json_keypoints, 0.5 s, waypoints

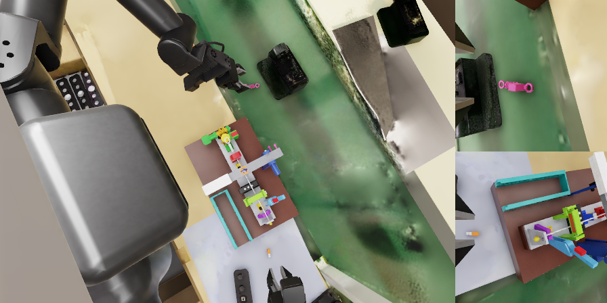R 216 -309 179, 16 50 -85, 95 -31 -1, 24. L 429 257 111, 58 -20 -79, 31 95 -1, 50. Camera 192 -67 973, 8 16 -98, 88 -48 0
{"right": {"points": [197.6, -368.1, 281.7, 195.6, -301.9, 179.2, 237.1, -315.5, 179.0]}, "left": {"points": [359.9, 281.0, 206.2, 439.9, 290.8, 110.6, 418.2, 224.1, 111.3]}}

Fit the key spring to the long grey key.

{"right": {"points": [173.3, -393.4, 246.0, 176.9, -320.1, 148.5, 218.9, -335.5, 148.8]}, "left": {"points": [360.9, 301.7, 155.1, 443.4, 309.4, 61.5, 419.5, 243.5, 61.3]}}
